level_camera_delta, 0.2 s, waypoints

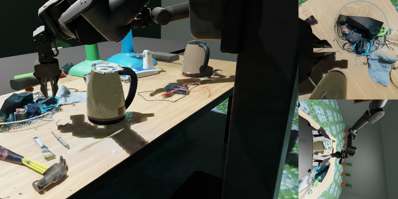R -116 87 1229, -43 9 -90, -90 -1 43, 49. L -355 310 940, -6 99 14, 94 1 34, 15. Camera 436, 0 33 94, 100 0 0

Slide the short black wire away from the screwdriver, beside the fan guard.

R500500500500500500501 L502501499500500499501
